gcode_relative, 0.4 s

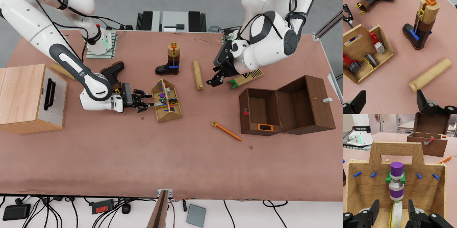R 477 -92 128, -23 88 -42, 97 26 1, 52. L 410 224 283, -23 -44 -87, -89 46 0, 83. Camera 836 32 936, -32 -1 -95, -2 100 0

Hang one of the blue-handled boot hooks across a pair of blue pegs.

T1 G91 G1 X0.0 Y0.0 Z-0.4 A0.0 B0.0 C0.0 S52.5
T2 G91 G1 X-36.9 Y-44.1 Z-11.5 A-2.3 B1.5 C-15.7 S82.3
